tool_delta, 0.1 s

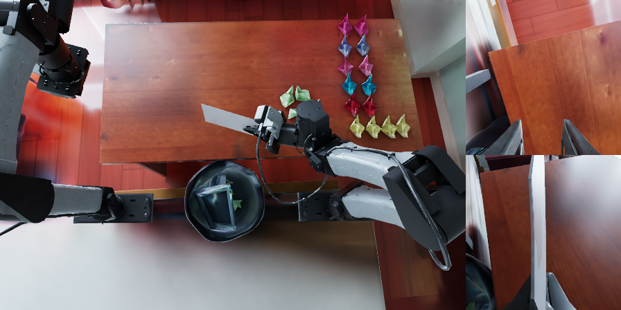R 64 726 209, -87 42 26, 28 0 96, 8. L -328 583 262, -21 98 3, 17 0 98, 29. Camera 867, 3 98 18, 100 -3 0

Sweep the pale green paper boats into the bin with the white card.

R496550487466501516492 L500500500500500500501
